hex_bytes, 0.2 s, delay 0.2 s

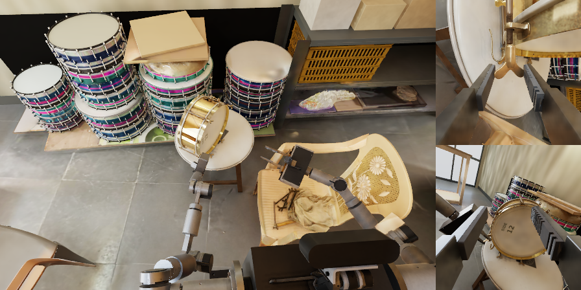R 205 861 577, -88 0 48, 45 -35 82, 43. L -62 1132 709, 13 59 80, 32 -79 53, 30. Camera 1328, 1 81 58, 100 -1 0

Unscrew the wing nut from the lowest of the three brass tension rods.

8008008008008008008757E77FE800800800800FFF
